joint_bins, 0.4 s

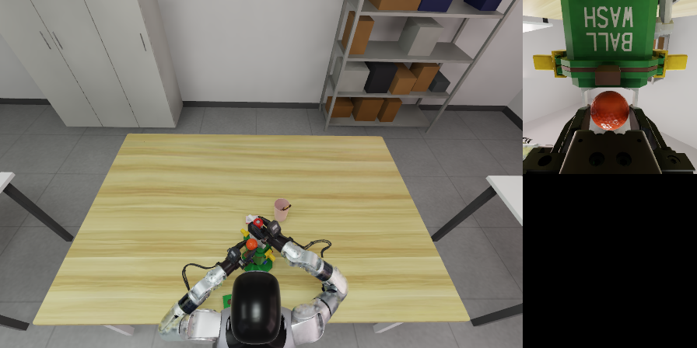R joints -50 -50 19 -37 87 37 -25, 313 2 339, 70 71 -1, -71 70 1, 34. L joints -8 46 -21 -43 -45 21 3, 278 24 221, 72 -70 -1, 70 72 0, 42. Camera -130 5 1116, 65 -2 -76, 0 -100 3

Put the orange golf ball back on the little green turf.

128 128 128 128 128 128 128 0 142 136 136 122 127 121 124 0
